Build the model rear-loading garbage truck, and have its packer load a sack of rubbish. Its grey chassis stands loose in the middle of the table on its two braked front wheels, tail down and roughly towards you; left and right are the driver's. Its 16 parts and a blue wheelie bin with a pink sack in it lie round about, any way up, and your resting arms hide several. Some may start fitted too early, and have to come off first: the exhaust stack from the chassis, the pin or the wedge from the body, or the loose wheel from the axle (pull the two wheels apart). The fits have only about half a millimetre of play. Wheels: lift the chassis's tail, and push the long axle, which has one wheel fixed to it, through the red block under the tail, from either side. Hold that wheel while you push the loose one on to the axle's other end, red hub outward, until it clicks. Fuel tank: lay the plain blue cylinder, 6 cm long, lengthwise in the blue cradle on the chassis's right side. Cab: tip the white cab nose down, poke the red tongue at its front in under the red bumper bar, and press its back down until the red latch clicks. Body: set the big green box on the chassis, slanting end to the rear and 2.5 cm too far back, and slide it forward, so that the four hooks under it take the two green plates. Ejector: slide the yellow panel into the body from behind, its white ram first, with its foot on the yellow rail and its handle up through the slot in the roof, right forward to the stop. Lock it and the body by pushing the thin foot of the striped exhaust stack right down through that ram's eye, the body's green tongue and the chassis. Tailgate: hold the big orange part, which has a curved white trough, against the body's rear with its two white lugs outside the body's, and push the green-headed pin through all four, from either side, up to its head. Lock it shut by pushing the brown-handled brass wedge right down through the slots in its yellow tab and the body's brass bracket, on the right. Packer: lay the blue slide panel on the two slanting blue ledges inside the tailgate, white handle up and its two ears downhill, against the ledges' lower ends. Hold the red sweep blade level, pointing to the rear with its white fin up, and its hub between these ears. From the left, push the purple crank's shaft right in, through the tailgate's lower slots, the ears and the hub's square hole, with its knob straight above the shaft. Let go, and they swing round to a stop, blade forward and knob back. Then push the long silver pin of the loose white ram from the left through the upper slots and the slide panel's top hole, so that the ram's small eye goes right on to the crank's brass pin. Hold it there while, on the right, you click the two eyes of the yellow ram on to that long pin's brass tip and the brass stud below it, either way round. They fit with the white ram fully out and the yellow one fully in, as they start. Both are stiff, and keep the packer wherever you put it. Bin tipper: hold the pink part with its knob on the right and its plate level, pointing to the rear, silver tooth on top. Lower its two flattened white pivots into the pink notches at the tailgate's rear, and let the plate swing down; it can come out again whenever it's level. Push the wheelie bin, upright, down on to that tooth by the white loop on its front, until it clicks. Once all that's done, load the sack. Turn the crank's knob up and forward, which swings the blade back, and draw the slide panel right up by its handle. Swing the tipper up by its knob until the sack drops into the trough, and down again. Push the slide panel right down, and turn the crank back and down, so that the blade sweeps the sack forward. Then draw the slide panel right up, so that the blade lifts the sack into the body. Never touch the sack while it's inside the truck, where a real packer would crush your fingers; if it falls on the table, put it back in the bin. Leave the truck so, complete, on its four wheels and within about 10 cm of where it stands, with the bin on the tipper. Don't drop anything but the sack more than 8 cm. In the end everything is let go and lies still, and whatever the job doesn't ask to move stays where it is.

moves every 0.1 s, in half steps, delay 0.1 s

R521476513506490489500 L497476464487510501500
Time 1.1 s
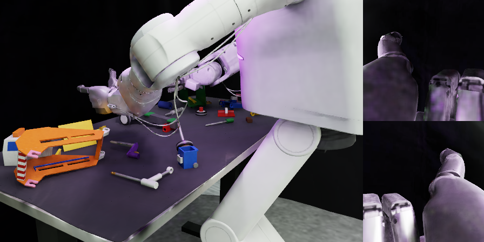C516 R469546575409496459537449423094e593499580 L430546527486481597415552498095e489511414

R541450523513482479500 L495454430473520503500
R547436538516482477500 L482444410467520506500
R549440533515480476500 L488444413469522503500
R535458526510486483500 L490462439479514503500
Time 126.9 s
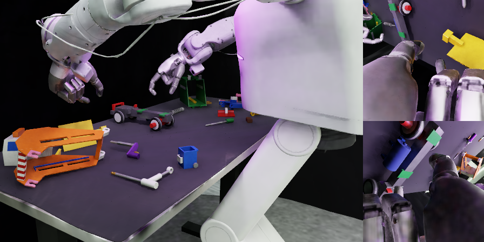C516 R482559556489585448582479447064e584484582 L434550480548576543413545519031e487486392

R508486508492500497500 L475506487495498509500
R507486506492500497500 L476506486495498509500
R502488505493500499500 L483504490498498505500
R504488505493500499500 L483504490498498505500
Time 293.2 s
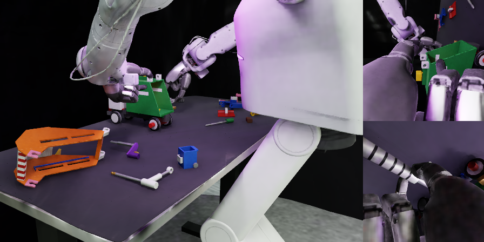C516 R489572583495599484582495444014e585485582 L472542502581514557454575547034e482479400

R499476483483504505490 L510500507507496486500
R499482487487502506490 L506500504507496490500
R499484487489502505490 L506500504506496489500
R499480483485502505490 L508498508509496485500
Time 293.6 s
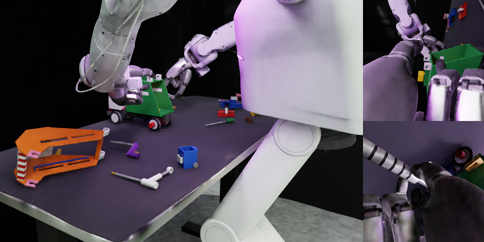C516 R489568579491596474581492442014e588484583 L473542503580504560459577549034e482481400

R499478483483502505490 L510500507509496485500
R499480483483504505490 L510500507509496485500
R500486489489502505490 L506500504505498491500
R500486489489502505490 L506500504505496491500
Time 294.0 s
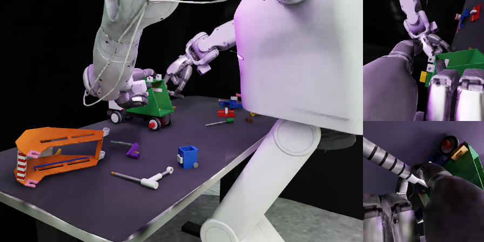C516 R489564576487592464581489442014e591484584 L475542504578493562465578553034e482483401

R499482483485504505490 L509498505507494486500
R500480480483504505490 L510500507509496485500
R500478480484502507490 L510498507509496485500
R500488489489502505490 L506500504505496491500
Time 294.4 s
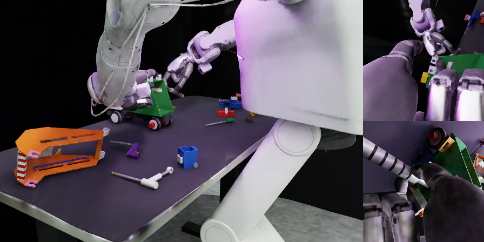C516 R489560572482587454580485442014e593484585 L477542505574481564471578556034e482485402

R500488489489502505490 L506500504507498490500
R499482483485504505490 L508498508509496485500
R499480483483504505490 L512500508508494483500
R499480483484502507490 L511500506509496485500
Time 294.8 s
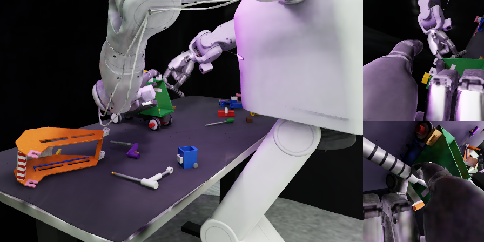C516 R489556569479581445579482442014e595485585 L478541506570471565477577559034e482488403

R498480481482504508490 L510500507509496485500
R500480480481504506490 L510500507509494485500
R500480480483504505490 L510500507509494485500
R499480483483504505490 L510498507508496483500
